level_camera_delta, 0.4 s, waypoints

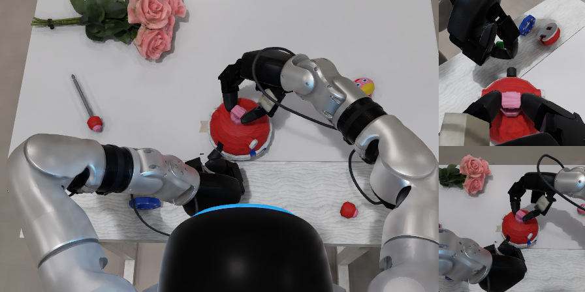R -13 731 332, -47 72 -52, -75 -1 67, 18, tips -8 64 126, -12 91 123, -48 36 55. L -78 799 257, -20 65 73, 51 71 -49, 0, tips 14 82 119, 14 86 124, 51 47 52. Camera 845, -6 93 35, 100 6 0

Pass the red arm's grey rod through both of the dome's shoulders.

R500498500500500500506t500500500i500500500 L499499498500495497540t501497501i501502501
